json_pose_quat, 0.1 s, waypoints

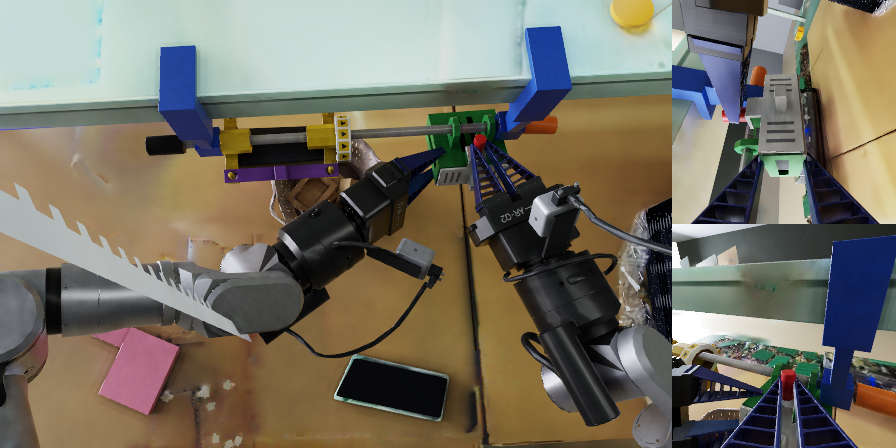R 489 -175 354, 91 41 0, 41 -91 0, 13. L 489 -131 302, 56 -82 -12, -26 -3 -97, 38. Camera 253 2 924, 24 0 -97, 0 -100 0
{"right": {"position": [0.489, -0.175, 0.354], "rotation": [0.146, -0.693, -0.147, -0.690], "gripper": 0.013}, "left": {"position": [0.489, -0.131, 0.302], "rotation": [0.119, -0.302, 0.685, -0.652], "gripper": 0.038}}

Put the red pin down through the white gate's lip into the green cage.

{"right": {"position": [0.489, -0.175, 0.353], "rotation": [0.147, -0.693, -0.147, -0.690], "gripper": 0.032}, "left": {"position": [0.490, -0.131, 0.302], "rotation": [0.121, -0.298, 0.684, -0.655], "gripper": 0.031}}
